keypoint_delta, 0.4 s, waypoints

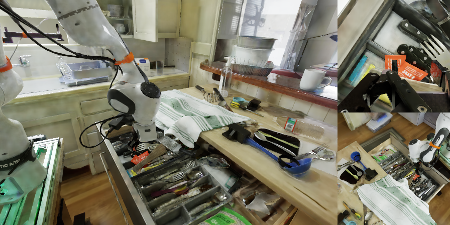R -129 488 613, -23 91 33, 41 -22 89, 53. Camera 417, 2 45 89, 100 -4 0

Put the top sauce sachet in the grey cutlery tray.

R486567496504499505502500496
